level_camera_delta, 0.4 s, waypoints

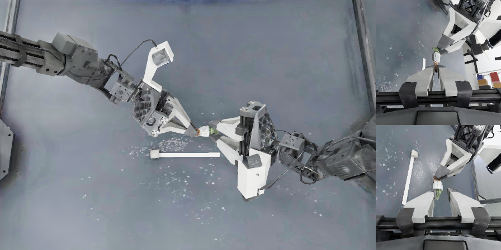R 57 701 204, -81 42 40, -5 -73 68, 22. L -7 712 207, 82 38 -43, 2 -77 -64, 4. Camera 788, -1 96 29, 100 1 0

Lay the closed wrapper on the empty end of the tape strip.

R534506499461503500505 L525534469530503502496
